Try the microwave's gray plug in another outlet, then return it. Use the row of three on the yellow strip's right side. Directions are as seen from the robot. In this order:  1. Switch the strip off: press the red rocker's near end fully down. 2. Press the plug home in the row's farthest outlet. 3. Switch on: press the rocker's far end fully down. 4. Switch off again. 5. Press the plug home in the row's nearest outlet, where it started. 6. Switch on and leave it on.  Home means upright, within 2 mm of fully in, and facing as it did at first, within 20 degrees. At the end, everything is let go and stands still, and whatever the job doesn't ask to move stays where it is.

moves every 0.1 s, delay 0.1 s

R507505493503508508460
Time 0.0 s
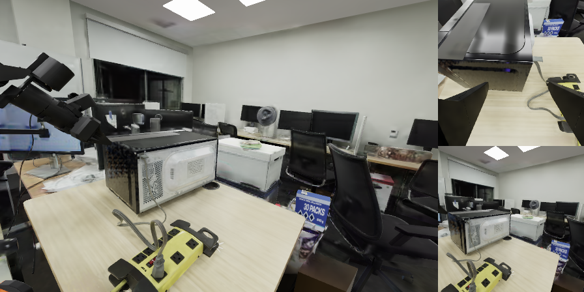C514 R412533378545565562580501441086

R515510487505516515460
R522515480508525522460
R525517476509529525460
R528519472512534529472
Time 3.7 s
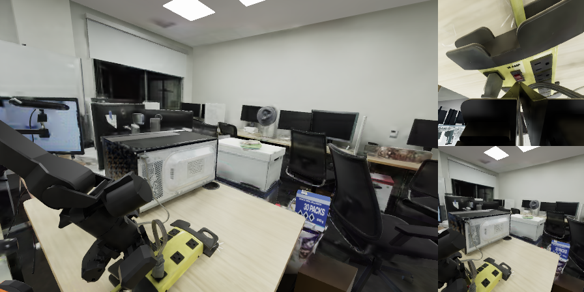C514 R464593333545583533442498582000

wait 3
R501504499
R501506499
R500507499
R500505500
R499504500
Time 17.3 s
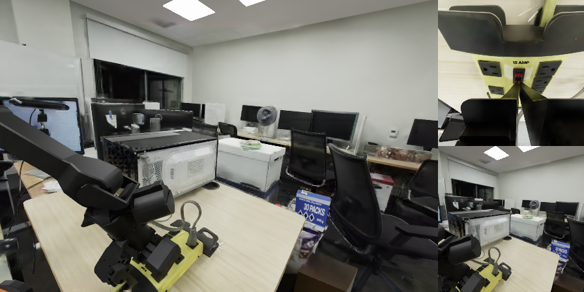C514 R466595336526588540416500555000

R498492496
R496493493
R496497493
R496500495
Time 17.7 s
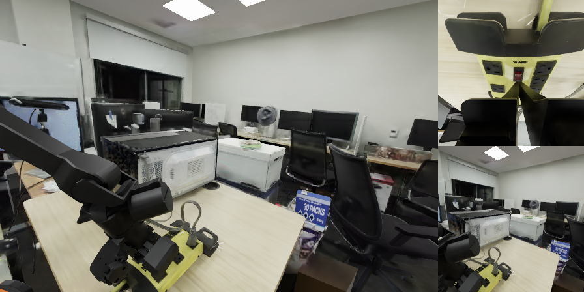C514 R465593334525588540416499555000

R497501498
hold
hold
hold
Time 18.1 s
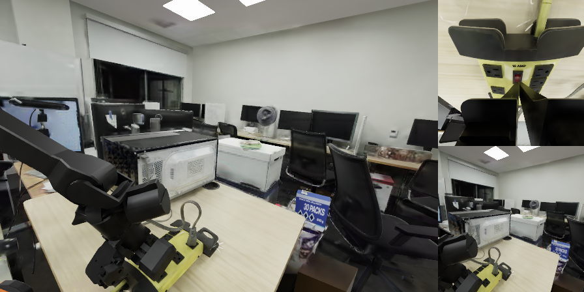C514 R464593333525588540416499555000

R501503499
R501506499
R500506501
R499506500
R499504500
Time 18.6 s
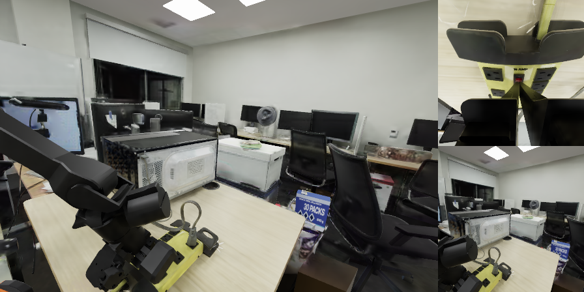C514 R465595333525588540416499555000

R499505500
R499504500
R499503500
R500497501
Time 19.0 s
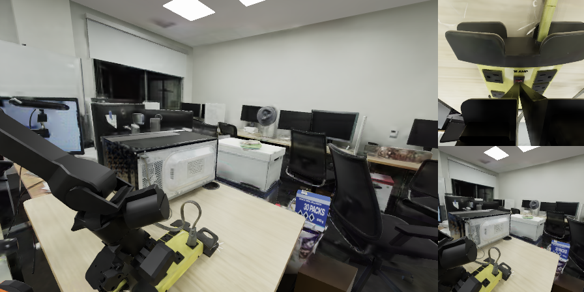C514 R465595333526588540416500555000

R500491501
R506488505500499502540
R513486507501500504540
R526491514502500506536
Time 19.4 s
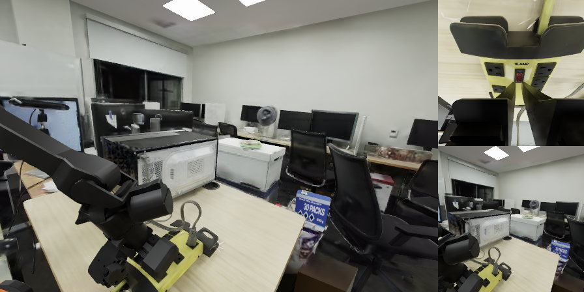C514 R466592334524589540416498554020

R536496519503500507515
R535500518503500507500
R529502515503499506500
R518503511501500503500
